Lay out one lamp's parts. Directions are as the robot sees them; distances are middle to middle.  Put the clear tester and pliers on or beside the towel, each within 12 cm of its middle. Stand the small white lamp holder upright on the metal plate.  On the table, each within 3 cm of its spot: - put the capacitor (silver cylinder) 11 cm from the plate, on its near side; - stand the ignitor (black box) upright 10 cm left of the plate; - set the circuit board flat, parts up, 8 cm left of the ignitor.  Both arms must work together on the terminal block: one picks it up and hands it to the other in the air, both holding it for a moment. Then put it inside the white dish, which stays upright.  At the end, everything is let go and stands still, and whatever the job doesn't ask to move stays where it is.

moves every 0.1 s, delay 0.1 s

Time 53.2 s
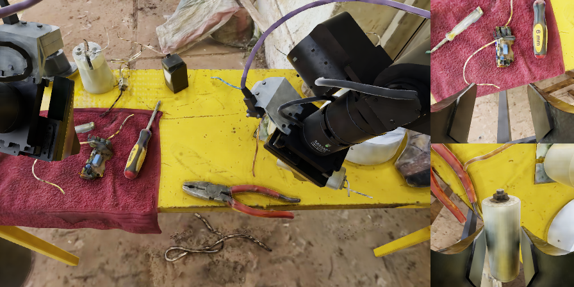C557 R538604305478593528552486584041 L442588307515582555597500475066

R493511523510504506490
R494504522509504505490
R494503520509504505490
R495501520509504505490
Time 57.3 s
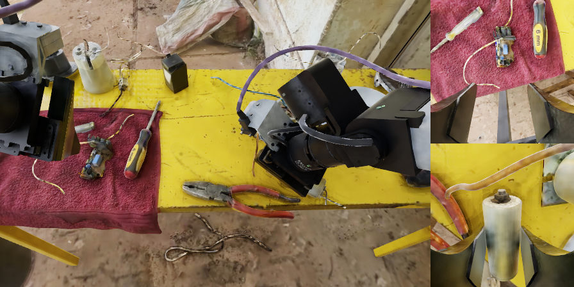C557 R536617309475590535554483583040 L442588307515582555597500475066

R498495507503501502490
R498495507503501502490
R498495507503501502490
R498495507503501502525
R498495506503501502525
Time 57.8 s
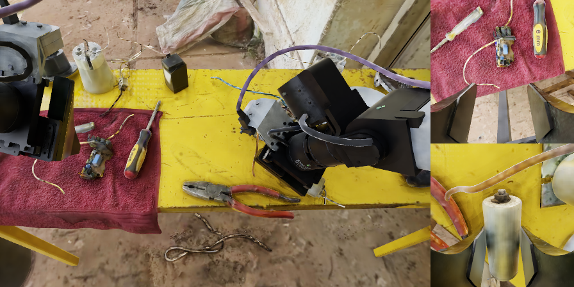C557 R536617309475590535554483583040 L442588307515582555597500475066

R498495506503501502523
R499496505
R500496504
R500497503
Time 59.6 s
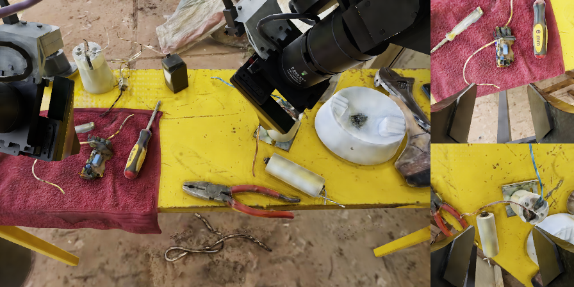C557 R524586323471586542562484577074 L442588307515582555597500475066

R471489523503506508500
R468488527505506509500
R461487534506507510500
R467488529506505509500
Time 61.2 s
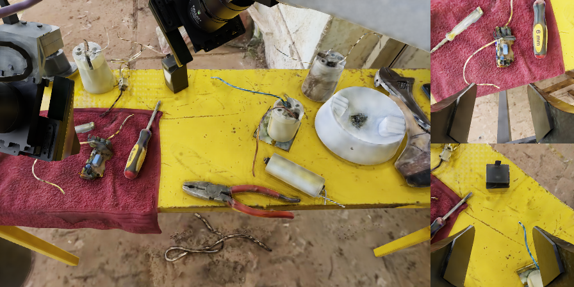C557 R490585356461573556580497560074 L442588307515582555597500475066

R477499518504505507500
R482504513502503504500
R484506512501501502500
R487508509
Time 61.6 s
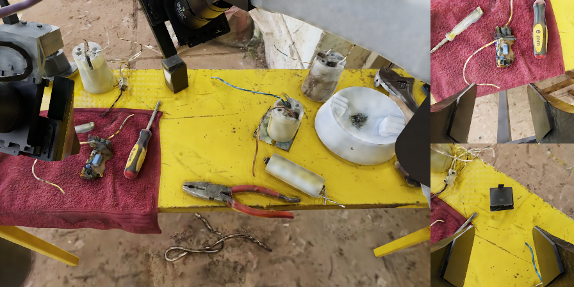C557 R485588361460570559583500556074 L442588307515582555597500475066

R489506506500500500500
R491503504
R492501503
R495504499
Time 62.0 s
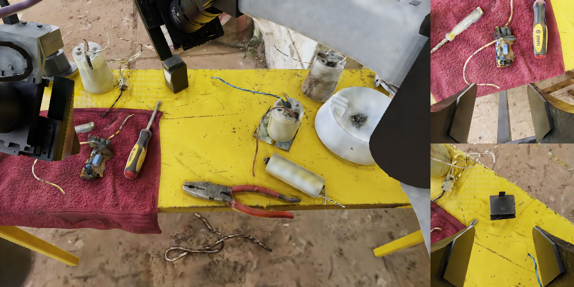C557 R483591364460570559583500556074 L442588307515582555597500475066

R495506499
R495509499499500500500
R495509499
R495508500
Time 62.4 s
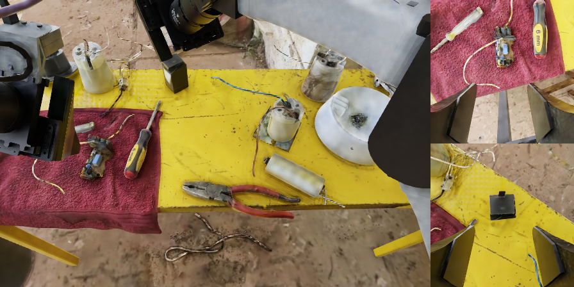C557 R483592364460570559583500556074 L442588307515582555597500475066

R495508500
R495507500
R495507500
R495507500
R495507500
R495507500
R495506500
R495502499
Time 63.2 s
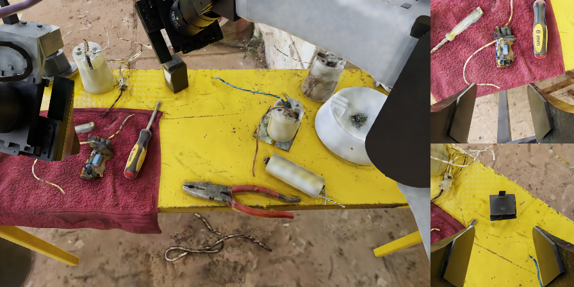C557 R483593364461571558583500556074 L442588307515582555597500475066

R496499499
R498497500
R499497501
R499497501
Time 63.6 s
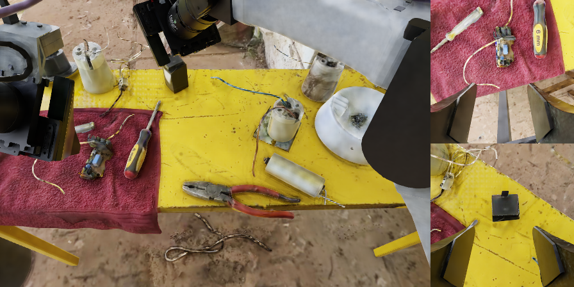C557 R482594363461571558583500556074 L442588307515582555597500475066

R499497501
R499497501
R499497501
R499497501
R499497501
R499497501
R499497501
R499497501
R499497501
R499497501
R499497501
R499497501
R494496505502498501500
R489495509504496502500
R489502516504496502500
R491509521503496502500
R493513520503496501500
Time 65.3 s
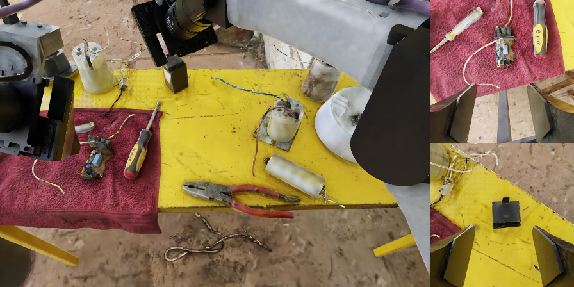C557 R480597366460570559583501556074 L442588307515582555597500475066

R494516517502495501500
R499519511501495500500
R501520509501495500500
R503514508502496500500
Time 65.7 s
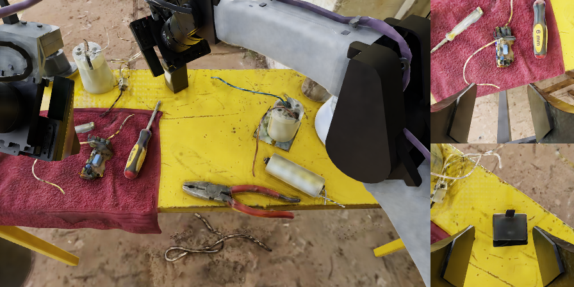C557 R477605368459571557581500558074 L442588307515582555597500475066

R504513507501497500500
R505508506
R504503506
R505502505500497500460
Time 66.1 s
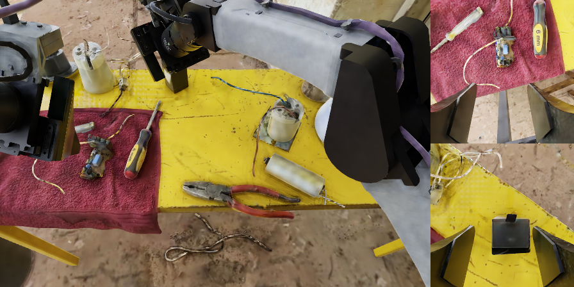C557 R476608368458570557581500559074 L442588307515582555597500475066

R506502505500498499460
R506503505500498499460
R506502504500498499460
R506502504500498499460
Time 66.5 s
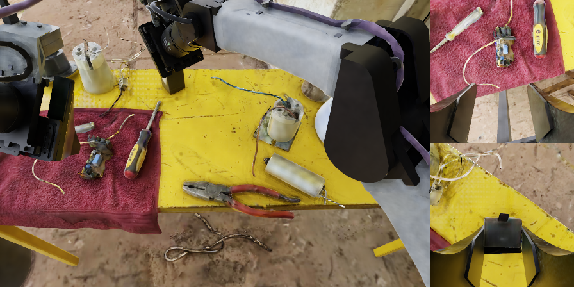C557 R476608369458570557581501559042 L442588307515582555597500475066

R506502504500498499460
R507488502501498500490
R509474500
R510460498503498502490
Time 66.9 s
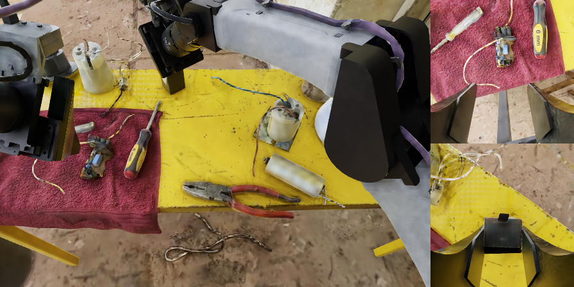C557 R476608369457570557580500559042 L442588307515582555597500475066

R511446497504498503490
R511444497505499503490
R515432495508501505490
R519424491510504507490
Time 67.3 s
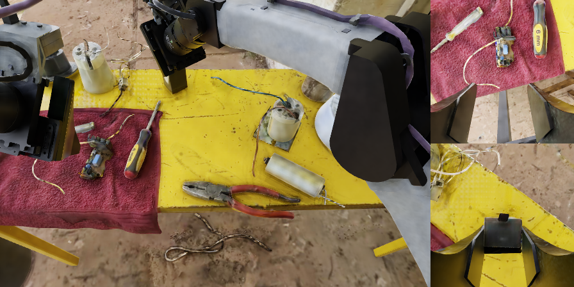C557 R478606367458571556580500560042 L442588307515582555597500475066

R516430494510504507490
R511424501513505510490
R513434495512509509490
R522446481508514506490
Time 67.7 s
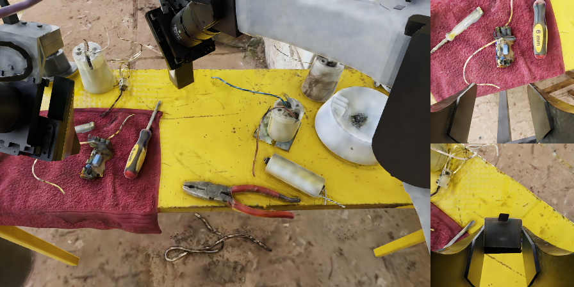C557 R483597363458569558581500559042 L442588307515582555597500475066

R523451477506515505490
R523451477506516506490
R522454474507515507490
R527459472506516506490
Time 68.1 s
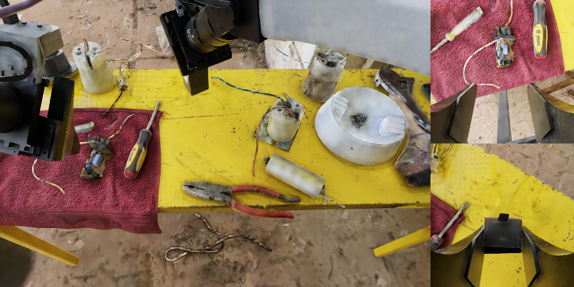C557 R491595355467571562588499548042 L442588307515582555597500475066

R529462472505516505490
R529463474505516505490
R530467472505516504490
R525469478505513504490
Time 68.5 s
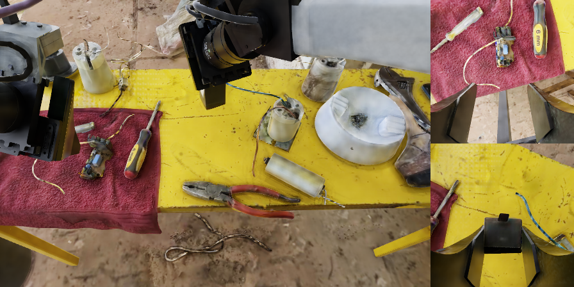C557 R500593345476572564593499537042 L442588307515582555597500475066

R525477477504513503490
R528484475503514502490
R529489474502514501490
R519498484504511502490 L501503501
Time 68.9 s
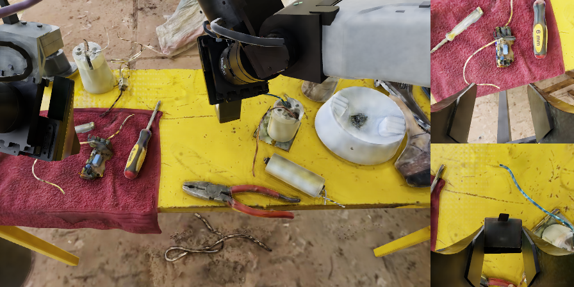C557 R507594338482573566596498528042 L442588307515582555597500475066

R510505494505508503490 L502506501
R504510500506505504490 L502508502
R499502505507504505490 L502509501
R496499508507503505490 L502514500
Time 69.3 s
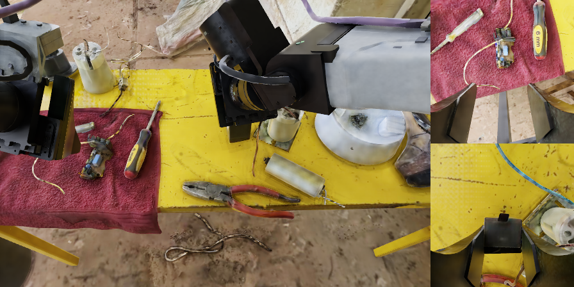C557 R512602332488575565598497521042 L442588307515582555597500475066

R495499508507503504490 L501517499
R497503506506502503490 L501518499
R499504504504502502490 L501514500
R499502504504502502490 L501513501
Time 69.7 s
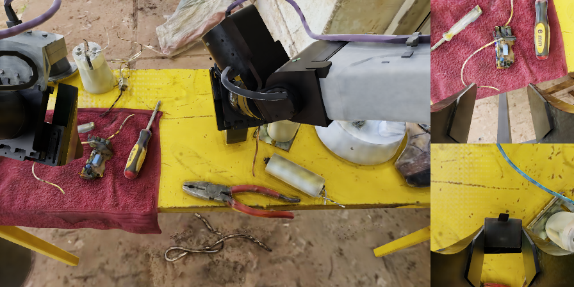C557 R511604333487573567598499521042 L442591307515582555597500475066

R498499504504502502490 L501514501
R498499504504502502490 L501516500
R499501503503502501490 L501515500
R500501503503502501490 L500512500
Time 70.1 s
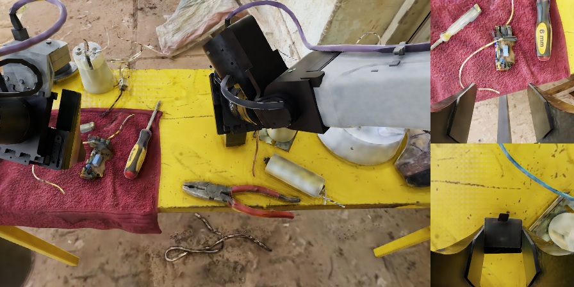C557 R511608333486573567598499520042 L442594307515582555597500475066

R500502502502502501490 L500510500
R501502501 L500508500
R502501500 L500507499
R503501499 L500507499
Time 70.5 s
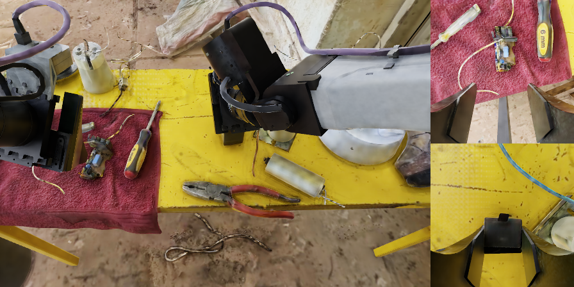C557 R510608334485571569598501520042 L442595307515582555597500475066

R503501498 L500507499
R503501498 L500507498
R503501498 L500507498
R503502498 L500507498
R503501498 L500507498
R503501498 L500507498
R503501498 L500506499
R503502498 L500504500
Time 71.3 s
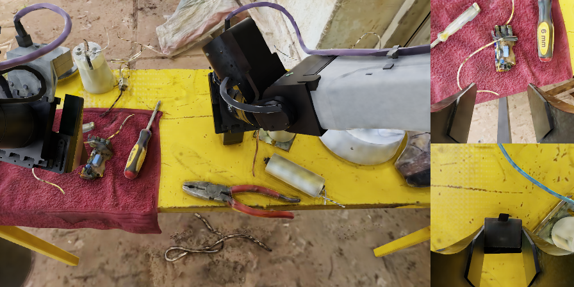C557 R510608334485571569598501520042 L442596307515582555597500475066

R503502498 L500502500
R503501498
R503501498
R503502498
R503502498
R503501498
R503502498
R503501498
R503501498
R503501498
R503501498
R503502498
R503501498
R503501498
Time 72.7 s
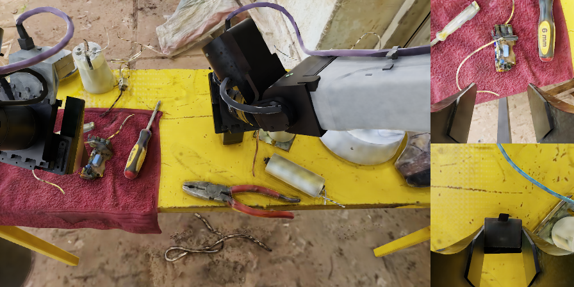C557 R510608335486571569598501519042 L442597307515582555597500475066

R503501498500501499530 L502508502
R503501498500501499530 L503517504
R503501498500500499527 L504527507
L505531511
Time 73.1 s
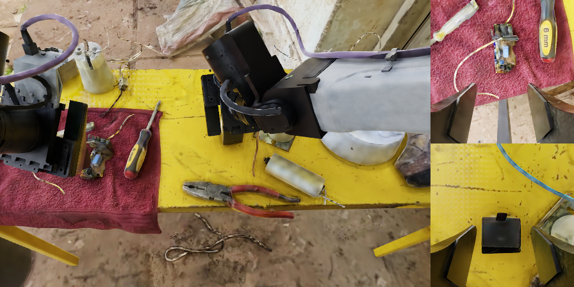C557 R511609334487571569598500519070 L442601307515583554597500475066

R501483500 L505529514501499499500
R501467500502500501500 L505525515502498499500
R500467501 L504514513503498498500
R500452501503500501500 L503511511504498499500
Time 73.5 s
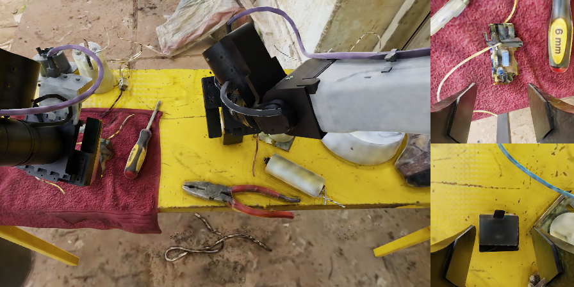C557 R512609333488572568598499519071 L443611308514585551597499475066

R500439501503500502500 L503511509504498499500
R500441501503500502500 L502511506
R502438499503500502500 L501510504
R505441496 L501505505
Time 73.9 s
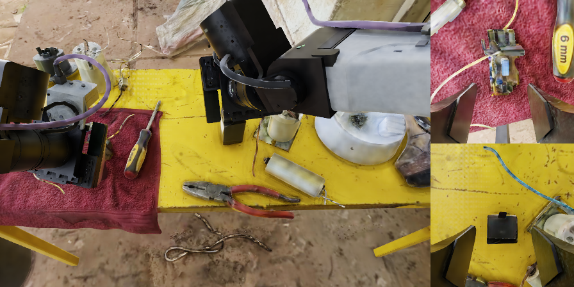C557 R511598335487571569598500519071 L444615310515583553597499475066

R507439494 L501505504
R513435495501499500500 L500504503
R520435496500498500500 L500503501
R525440496500497500500
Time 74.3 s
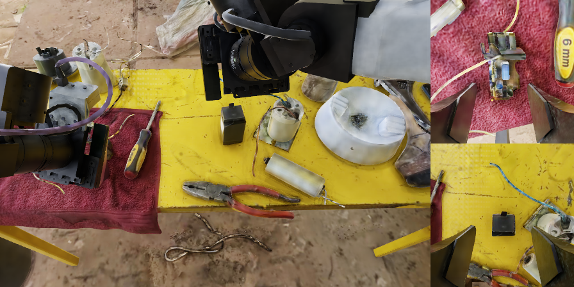C557 R510585335486570570598501519071 L444617310515583554597499475066

R530454498500488500500 L500501501500499500460
R533467500500481499500 L500501500499499500460
R538475501501474499500 L500502500499499500460
R538481500501470498500 L500502500499499500464
